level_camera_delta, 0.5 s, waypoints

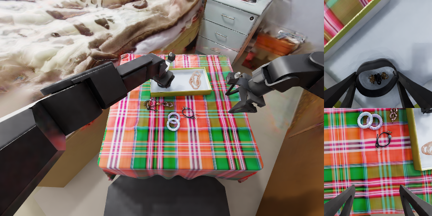R 241 426 273, -43 90 4, 8 -1 100, 71. L 8 547 466, 20 94 27, 79 1 -61, 63. Base. Camera 568, 0 86 50, 100 0 0

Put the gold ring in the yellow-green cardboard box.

R500500500500500500501 L500500500500500500519 B500500500
